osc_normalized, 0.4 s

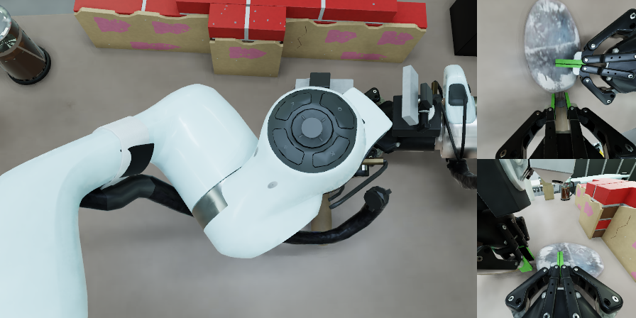R 515 -143 39, 18 91 -37, 98 -20 -1, 0. L 439 -126 34, 11 -21 -97, -10 -98 20, 23. Camera 300 5 650, 27 0 -96, -5 -100 -1

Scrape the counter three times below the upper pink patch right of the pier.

[0.127, -0.016, -0.001, 0.000, 0.000, 0.000, 0.99, 0.129, -0.014, -0.002, 0.000, 0.000, 0.000, 1.00]
